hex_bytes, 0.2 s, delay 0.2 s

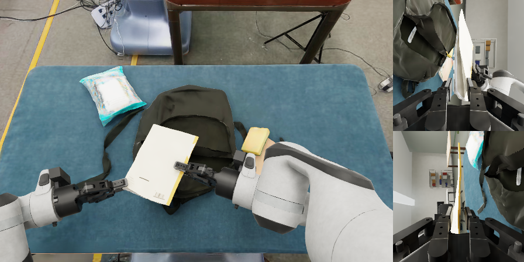R -47 659 169, -92 19 35, 18 98 -6, 21. L -212 666 124, 93 18 32, 17 -98 6, 23. Camera 851, -1 92 39, 100 1 0

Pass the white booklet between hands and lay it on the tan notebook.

8007FC7F77F48027F3FFF800800800800800800FFD
